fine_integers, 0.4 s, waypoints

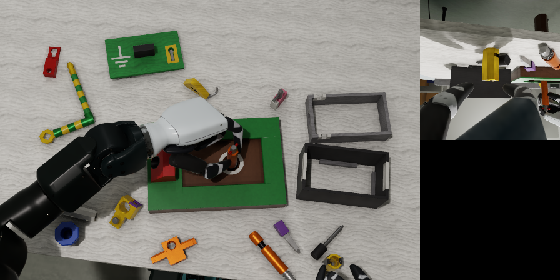R 330 -193 73, 86 12 -49, -16 99 -3, 39, tips -6 63 201, 1 117 198, -12 80 139, -35 88 135, -57 99 133. L 493 -2 84, -33 -62 -71, 85 -53 7, 17, tips -15 90 186, -7 160 172, 5 111 123, 28 117 119, 51 127 115. Camera 196 -3 1006, 33 5 -94, 14 -99 0
33024,-19317,7298,-1817,20799,646,3877,-562,6260,20117,52,11655,19813,-1205,8008,13850,-3493,8837,13462,-5730,9932,13338,49263,-152,8402,22614,12165,-8844,1650,-1470,9004,18647,-690,15965,17241,488,11109,12334,2801,11729,11882,5127,12724,11506

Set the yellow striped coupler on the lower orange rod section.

33734,-19352,5436,-1916,20879,732,4431,-562,6258,20117,41,11553,19786,-1205,8008,13849,-3493,8837,13462,-5730,9932,13338,49263,-152,8402,22628,12230,-8878,0,-1493,8961,18633,-690,15880,17227,488,11109,12334,2801,11729,11882,5127,12724,11506
